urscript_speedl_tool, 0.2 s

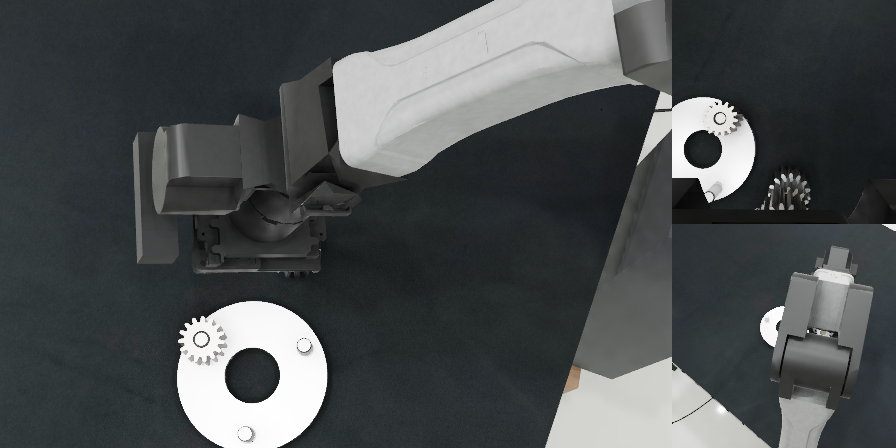R -43 821 204, -33 94 -2, -9 0 100, 38. Camera 916, 0 97 25, 100 0 0

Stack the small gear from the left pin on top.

speedl(in_tool([-0.011, -0.001, 0.017, 0.01, -0.05, 0.01]), a=5)
rq_move(165)
